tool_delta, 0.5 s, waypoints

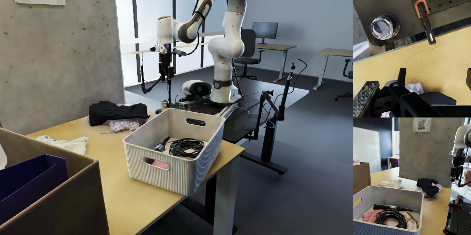R -59 353 1325, 1 100 2, 48 1 -88, 74. Camera 565, 0 40 92, 100 0 0

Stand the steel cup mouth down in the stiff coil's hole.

R538413612498498550506
